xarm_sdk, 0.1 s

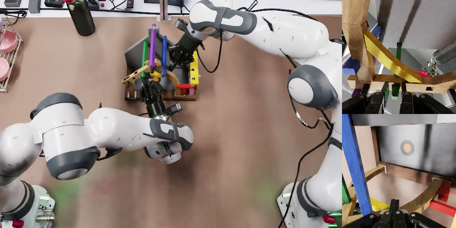R 510 -23 192, -32 52 -79, -2 -84 -55, 1. L 453 81 203, 90 30 32, 4 68 -74, 23. Camera -188 0 1147, 45 -2 -89, -1 -100 1
right.set_servo_cartesian([509.9, -23.5, 192.2, -145.4, 16.2, 9.7])
right.set_gripper_position(8)
left.set_servo_cartesian([453.1, 80.7, 203.4, -66.7, 36.7, -57.2])
left.set_gripper_position(226)

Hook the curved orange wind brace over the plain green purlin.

right.set_servo_cartesian([536.6, -21.1, 190.4, -145.3, 16.8, 10.3])
right.set_gripper_position(0)
left.set_servo_cartesian([435.5, 75.9, 197.5, -66.5, 36.7, -57.0])
left.set_gripper_position(229)
